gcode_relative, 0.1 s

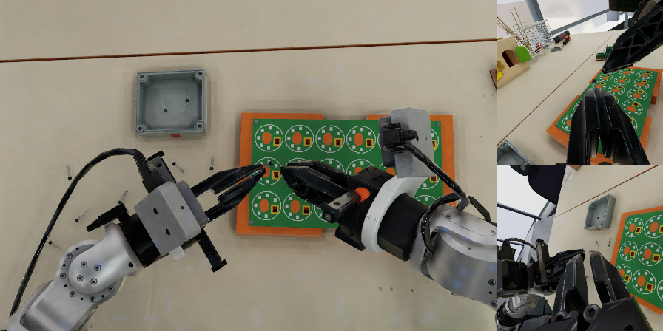R 311 -4 119, 51 80 -33, 47 -58 -67, 8. L 312 35 106, 53 -84 -8, -83 -51 -20, 2. Camera 163 -12 690, 26 9 -96, 1 -100 -8

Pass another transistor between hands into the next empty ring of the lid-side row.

T1 G91 G1 X0.3 Y0.3 Z-0.4 A0.2 B0.0 C0.0 S9.1
T2 G91 G1 X0.0 Y0.0 Z0.0 A0.0 B0.0 C0.0 S0.0
